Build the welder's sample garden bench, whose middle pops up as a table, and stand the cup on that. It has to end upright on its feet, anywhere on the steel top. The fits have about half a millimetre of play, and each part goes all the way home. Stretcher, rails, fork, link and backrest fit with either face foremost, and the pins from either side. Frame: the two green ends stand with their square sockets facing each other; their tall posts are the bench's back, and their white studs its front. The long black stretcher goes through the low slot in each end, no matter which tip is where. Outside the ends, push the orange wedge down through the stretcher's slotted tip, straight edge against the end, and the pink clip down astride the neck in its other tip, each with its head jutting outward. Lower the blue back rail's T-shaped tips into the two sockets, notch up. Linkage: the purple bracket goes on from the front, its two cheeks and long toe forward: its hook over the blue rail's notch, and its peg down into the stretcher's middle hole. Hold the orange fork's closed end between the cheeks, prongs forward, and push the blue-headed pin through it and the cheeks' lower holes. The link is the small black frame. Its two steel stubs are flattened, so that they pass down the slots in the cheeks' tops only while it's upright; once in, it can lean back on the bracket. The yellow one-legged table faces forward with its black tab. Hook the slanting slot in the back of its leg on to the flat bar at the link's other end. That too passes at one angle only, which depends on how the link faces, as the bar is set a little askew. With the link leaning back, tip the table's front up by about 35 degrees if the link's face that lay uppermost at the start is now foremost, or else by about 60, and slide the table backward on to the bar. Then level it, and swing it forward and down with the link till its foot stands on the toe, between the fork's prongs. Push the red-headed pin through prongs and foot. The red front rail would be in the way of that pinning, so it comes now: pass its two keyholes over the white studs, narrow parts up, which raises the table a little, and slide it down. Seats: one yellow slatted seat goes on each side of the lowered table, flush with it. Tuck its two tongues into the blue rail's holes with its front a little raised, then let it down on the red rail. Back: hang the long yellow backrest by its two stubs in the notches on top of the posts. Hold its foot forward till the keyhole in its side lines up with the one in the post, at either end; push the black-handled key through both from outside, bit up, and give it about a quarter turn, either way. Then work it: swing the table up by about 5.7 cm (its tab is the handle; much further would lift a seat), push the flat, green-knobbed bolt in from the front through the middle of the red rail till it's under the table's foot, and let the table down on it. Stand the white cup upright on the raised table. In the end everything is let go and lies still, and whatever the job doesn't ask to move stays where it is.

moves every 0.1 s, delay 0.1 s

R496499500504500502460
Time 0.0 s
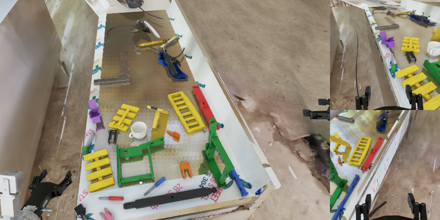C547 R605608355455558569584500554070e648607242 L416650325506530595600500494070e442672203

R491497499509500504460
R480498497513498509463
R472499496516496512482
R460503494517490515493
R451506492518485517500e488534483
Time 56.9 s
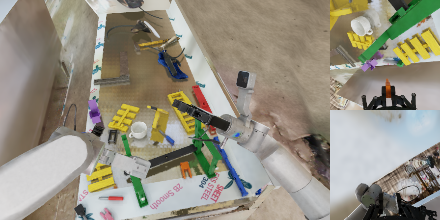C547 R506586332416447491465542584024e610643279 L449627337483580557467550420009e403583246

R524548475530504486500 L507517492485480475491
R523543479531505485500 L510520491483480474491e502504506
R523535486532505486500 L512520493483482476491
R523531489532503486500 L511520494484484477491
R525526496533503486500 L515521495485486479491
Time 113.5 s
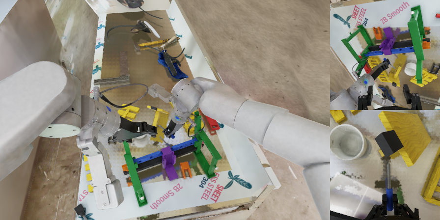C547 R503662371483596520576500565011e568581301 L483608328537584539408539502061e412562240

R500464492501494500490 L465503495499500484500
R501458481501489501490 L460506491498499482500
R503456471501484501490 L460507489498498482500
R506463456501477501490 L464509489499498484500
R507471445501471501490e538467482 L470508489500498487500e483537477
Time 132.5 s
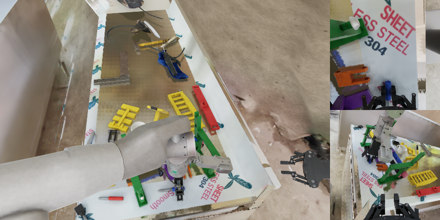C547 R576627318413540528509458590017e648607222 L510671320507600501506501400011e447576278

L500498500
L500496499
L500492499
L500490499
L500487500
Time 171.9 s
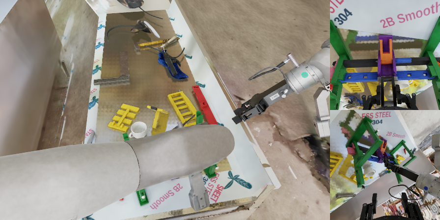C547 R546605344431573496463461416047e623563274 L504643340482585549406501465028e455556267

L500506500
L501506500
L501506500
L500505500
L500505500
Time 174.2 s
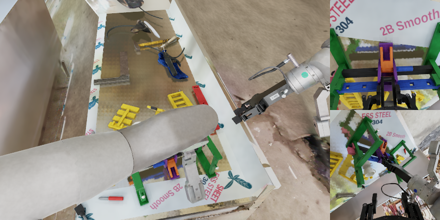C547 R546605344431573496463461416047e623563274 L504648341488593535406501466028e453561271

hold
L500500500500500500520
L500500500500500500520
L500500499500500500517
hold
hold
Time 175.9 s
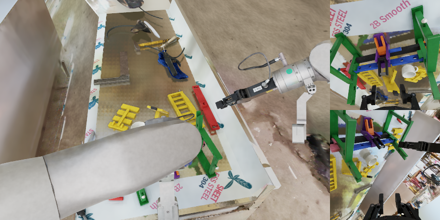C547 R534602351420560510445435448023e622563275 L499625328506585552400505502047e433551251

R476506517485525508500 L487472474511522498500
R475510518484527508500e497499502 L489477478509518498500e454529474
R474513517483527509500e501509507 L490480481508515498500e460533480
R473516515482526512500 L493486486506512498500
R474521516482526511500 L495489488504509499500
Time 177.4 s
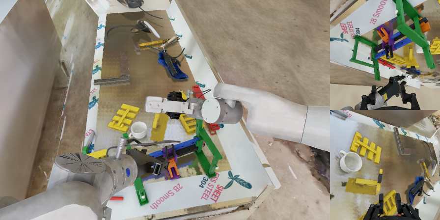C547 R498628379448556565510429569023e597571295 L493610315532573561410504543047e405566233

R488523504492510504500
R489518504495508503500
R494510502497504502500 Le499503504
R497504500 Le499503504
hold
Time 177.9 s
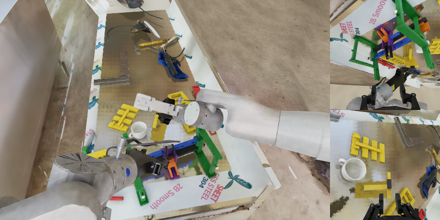C547 R493638381455560566526438574023e590579300 L492610315532573561410504543047e405567233

hold
hold
R498502505
R496506508
R494509509
R494511509
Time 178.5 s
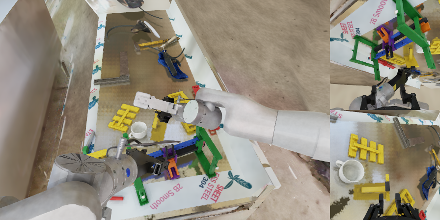C547 R493638383455560566527438574023e589579300 L493610315532573561410504543047e405567233

R495511509
R495511509
R494510509
R494510509
R496507505501500499477
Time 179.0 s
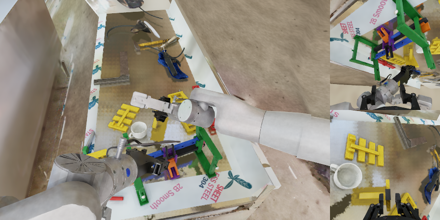C547 R489643388455560566527438574023e583582302 L493611315532573561410504543047e405567233

R499504501501500499477
R500502500500500499489
R500501500500500500491
R500501500500500500491
R501501500500500500491
R500498500
R500496500
R500492500
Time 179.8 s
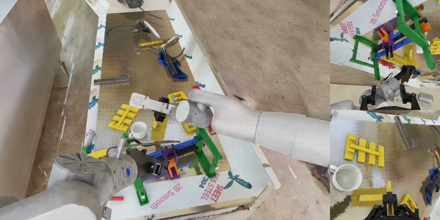C547 R488644389455560566526438574010e581583302 L493611315532573561410504543047e405567233

R500488501
R500486501
R500484501
R500488501
R500493501
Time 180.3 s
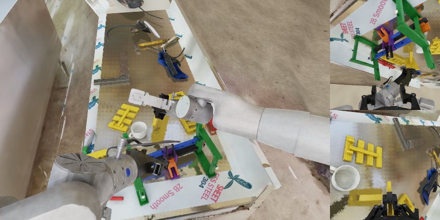C547 R488640389455560566526438574010e582581302 L493611315532573561410504543047e405567233

R501498500
R501498500
hold
hold
hold
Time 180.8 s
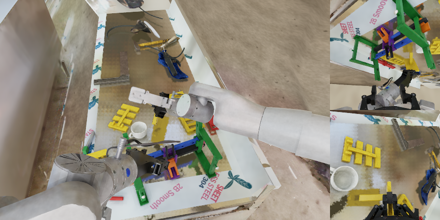C547 R489639389455560566526438574010e582581302 L493611315532573561410504543047e405567233

hold
R505493499502498499491
R510486497503496499491
R519477495505494499491
R526473492506492498491
R532469482507489498491
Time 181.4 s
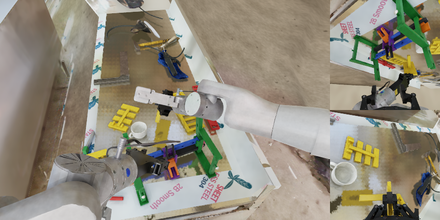C547 R492634387452558566521435573010e587577300 L493611315532573561410504543047e405567233

R536467474508487498491
R536472460508484499491
R534477449508482499491
R528486441507483500491
R522490438506483501491e552513463
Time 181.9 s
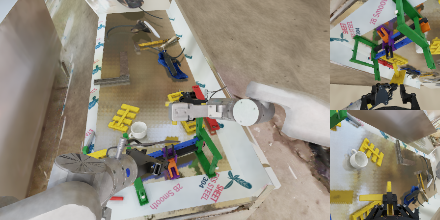C547 R508620367435551556497424565010e615571286 L493611315532573561410504543047e405567233

R514497438504484501491e543518467
R510500443504486502491
R504503450504487502491
R501507456503489502491
R494509468502492502491
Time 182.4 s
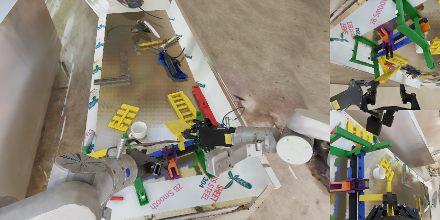C547 R513619338421545541482419555010e632577272 L493611315532573561410504543047e405567233

R489510478501494501491
R486511492500497500491
R485512501
R491509503
R497504501
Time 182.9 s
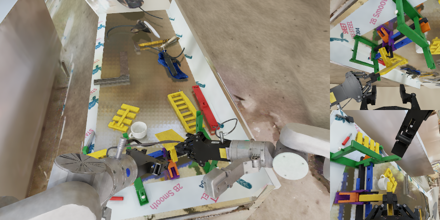C547 R508623331417543536479417553010e632578273 L493611315532573561410504543047e405567233

hold
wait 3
R500501501500501500491
R499501503
R498501503
R499500504
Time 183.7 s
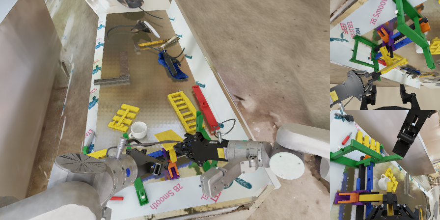C547 R507624332418544536480418553010e631577274 L493611315532573561410504543047e405567233

R499500504
R498500504
R498500504
R498500504
R499501504
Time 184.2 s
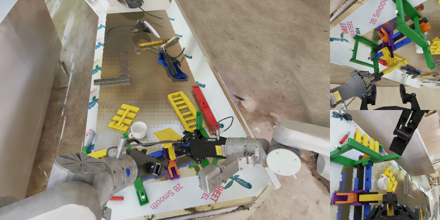C547 R506624334418544536480418553010e630577275 L493611315532573561410504543047e405567233

R499501504
R499501504
R499501504
R498501505
R498501505
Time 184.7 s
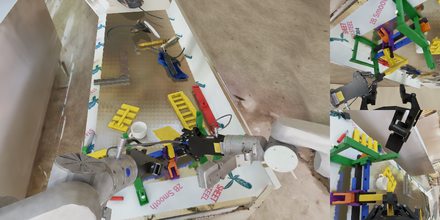C547 R506624336418544536480418553010e629577276 L493611315532573561410504543047e405567233

R499501504
R499501502
hold
hold
hold
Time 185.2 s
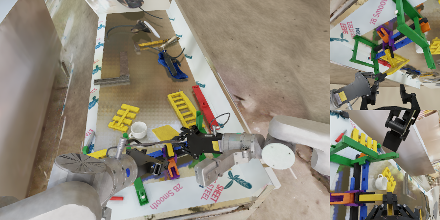C547 R505624337418544536480418553010e627576278 L493611315532573561410504543047e405567233

hold
R499499505494500498491
R497497509488500495491
R496496511487500494491
R496497510488500494491
R496498511487500494491
R495498511487500494491
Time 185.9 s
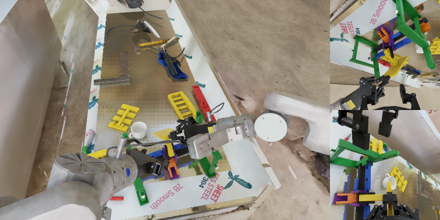C547 R503622341421556525474433569010e621572282 L493611315532573561410504543047e405567233

R495499512487500494491
R495500512487500494491
R496501512487500494491
R496502512486500494491
R498502504494500497491
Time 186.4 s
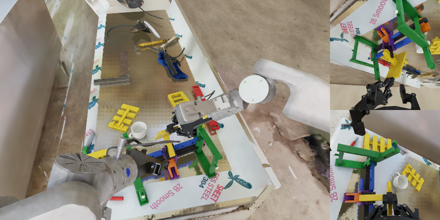C547 R502622346428569509468455583010e610568288 L493611315532573561410504543047e405567233

R501501495502501500491
R505501489504500501491
R506501488504499501491
R507501486507500502491
R507502484510500503491
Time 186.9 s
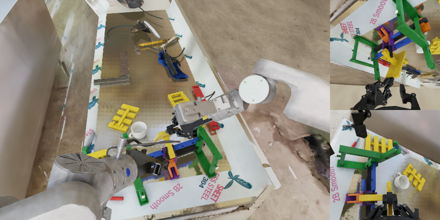C547 R502621344427567512469452582010e612569287 L493611315532573561410504543047e405567233

R508503482511499504491
R508503483510499504491e525512485
R508504483510500504491
R507506483510500504491
R507506482510500504491
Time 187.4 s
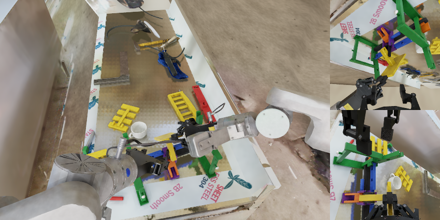C547 R505622337422558525473434570010e623572280 L493611315532573561410504543047e405567233

R507507483510500504491
R507508484510500504491
R507508484511500504491
R507509485511500504491
R506510485510500504491
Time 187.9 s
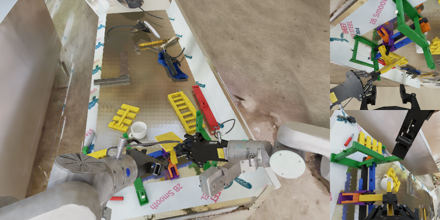C547 R507624331418546535479420556010e631578274 L493611315532573561410504543047e405567233

R506511485510500504491
R506511485510500504491
R506513486510500504491
R506513486510500505491
R506515486510500505491
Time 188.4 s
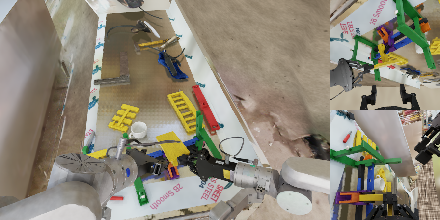C547 R510628324415529544486407534010e637585269 L493611315532573561410504543047e405567233

R506516487510500504491e507521494
R505517487510500504491e505522496
R505517488509501505491
R503513492505501503491
R502513493503500501491
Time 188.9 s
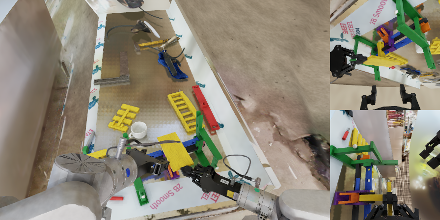C547 R512633318413512548495401515010e639593267 L493611315532573561410504543047e405567233

R502511495506500502491
R502511495505500502491e501514500
R502509496e503513496
R503509498501501501491
R502508498504500501491
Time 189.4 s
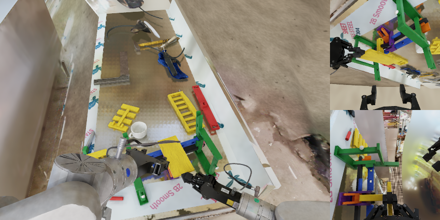C547 R513637316413505549498400507010e639598268 L493611315532573561410504543047e405567233

R502508497504500501491
R502509497504500501491
R501507498
R501505499e501507499
Re502506497
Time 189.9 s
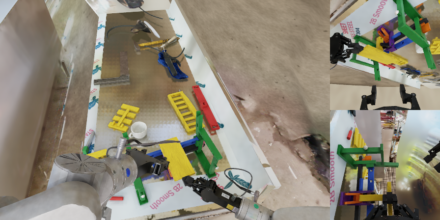C547 R513640315413500548500400501010e638599270 L493611315532573561410504543047e405567233

hold
hold
hold
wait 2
R500505499
R500509498
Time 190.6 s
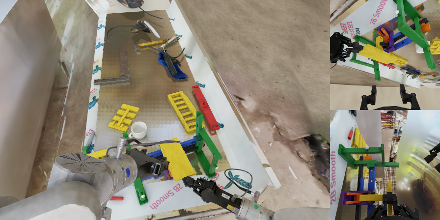C547 R514641315413500549500400501010e639601269 L493611315532573561410504543047e405567233

R500511498
R500512498
R499512499
R499512500
R499511501e498508502
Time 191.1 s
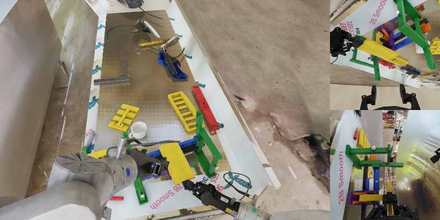C547 R514646314413500549500400501010e637603271 L493611315532573561410504543047e405567233

R499509501e498508502
R499506500
R498504500
R498505502
R498506503
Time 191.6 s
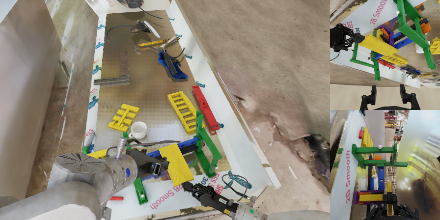C547 R514649315413501549499400501010e636605272 L493611315532573561410504543047e405567233

R498506503
R498503501
hold
hold
hold
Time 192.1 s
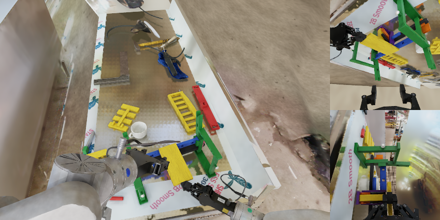C547 R513651316413500549500400500010e635606274 L493611315532573561410504543047e405567233

hold
hold
hold
R500501500500500500520
R500501500500500500520
R500500500500500500516
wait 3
